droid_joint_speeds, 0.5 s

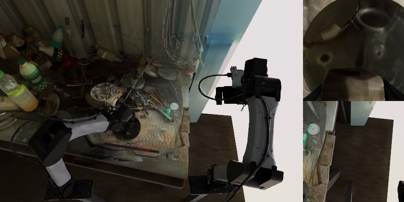R joints -14 77 99 -84 -7 -11, 274 -376 328, 48 0 -88, -2 -100 -1, 98. L joints -43 103 60 -28 -11 -14, 295 97 41, 36 -7 -93, -45 -89 -11, 50. Camera -149 -49 940, 56 -1 -83, -3 -100 -1

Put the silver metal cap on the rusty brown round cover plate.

[0.00, 0.00, 0.00, 0.00, 0.00, 0.00, 0.00, 0.00, 0.06, -0.06, 0.13, 0.00, 0.00, 0.68]
